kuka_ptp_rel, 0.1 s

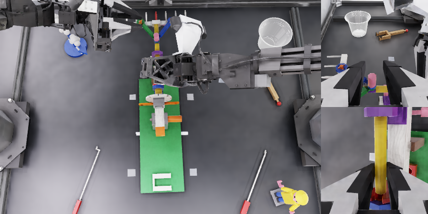R joints -12 13 18 -25 29 100, 131 5 114, 29 48 -83, 4 -87 -50, 12. L joints 47 4 36 69 -50 -47, 228 54 211, 0 -98 -21, -100 0 1, 21. Camera -156 -7 800, 29 1 -96, -1 -100 -1

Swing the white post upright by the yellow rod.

R: PTP_REL {A1 2.15, A2 -0.44, A3 0.41, A4 -6.88, A5 2.00, A6 5.87}
R: GRIP(0.0)
L: GRIP(22.0)
